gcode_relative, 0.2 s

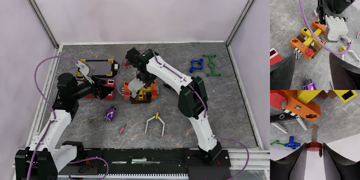R 392 -58 133, 24 -13 -96, 66 75 6, 27. L 289 157 216, 60 -78 -18, -73 -62 28, 59. Camera -172 6 956, 50 3 -86, 1 -100 -3

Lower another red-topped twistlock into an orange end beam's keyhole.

T1 G91 G1 X-1.3 Y-0.3 Z-1.2 A-0.1 B0.1 C0.1 S14.2
T2 G91 G1 X0.0 Y0.0 Z0.0 A0.0 B0.0 C0.0 S60.2
